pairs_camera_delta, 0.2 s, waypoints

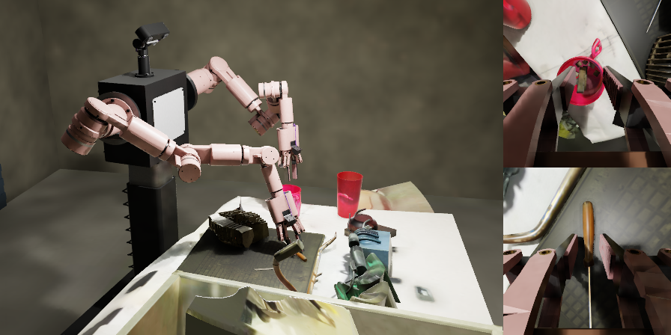R 149 269 1773, 33 94 10, -89 35 -30, 27. L 148 34 2006, 9 97 24, -75 23 -62, 33. Camera 885, 0 -94 -34

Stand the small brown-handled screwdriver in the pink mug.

R: position x=-15 y=-34 z=-15 rotation rx=-0.1 ry=-0.5 rz=+0.5 grip=+1 | L: position x=+0 y=+0 z=+0 rotation rx=+0.4 ry=-0.1 rz=+0.2 grip=+1
